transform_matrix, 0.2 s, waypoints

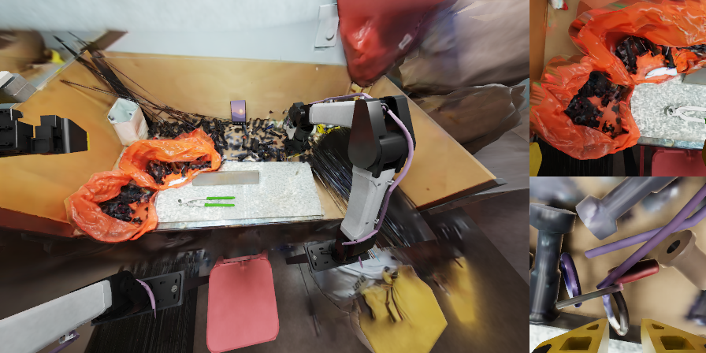R 420 -254 24, 11 2 -99, 10 -99 -1, 19. L 274 342 308, 46 0 -89, 1 -100 0, 94. Camera 8 -6 550, 51 -16 -85, -18 -98 8
right matrix: 0.989 0.101 0.108 0.420 0.099 -0.995 0.017 -0.254 0.109 -0.006 -0.994 0.024; gripper: 0.019
left matrix: 0.890 0.005 0.456 0.274 0.006 -1.000 0.001 0.342 0.456 0.002 -0.890 0.308; gripper: 0.094

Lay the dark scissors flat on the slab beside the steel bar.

right matrix: 0.989 0.120 0.085 0.418 0.120 -0.993 0.011 -0.253 0.086 0.000 -0.996 0.008; gripper: 0.018
left matrix: 0.890 0.005 0.456 0.274 0.005 -1.000 0.001 0.342 0.456 0.002 -0.890 0.308
